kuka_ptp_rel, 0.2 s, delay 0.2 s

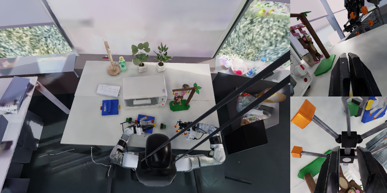R joints -30 -85 10 0 -32 -70 25, 252 -171 122, 31 58 -75, -2 79 61, 19. L joints -18 35 -22 9 -23 -43 -51, 238 21 107, 23 -96 14, -84 -27 -47, 0. Camera -84 47 1137, 47 3 -88, 5 -100 -1

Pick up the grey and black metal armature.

R: PTP_REL {A1 -2.32, A2 3.47, A3 1.47, A4 -1.59, A5 1.86, A6 1.99, A7 0.07}
R: GRIP(0.0)
